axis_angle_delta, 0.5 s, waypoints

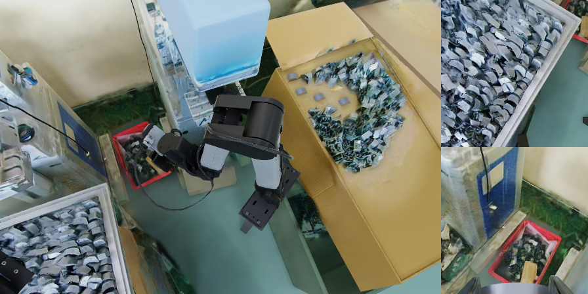R 366 -126 15, 86 9 -50, 14 -99 6, 38. L 270 272 296, 44 0 -90, 1 -100 0, 98. Camera 0 22 808, 23 -32 -92, -79 -61 1

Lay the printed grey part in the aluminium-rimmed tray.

right position: 0.6 20.4 -4.6; rotation: 0.05 0.07 1.00 23.8; gripper: 3.1
left position: 0.0 0.0 0.0
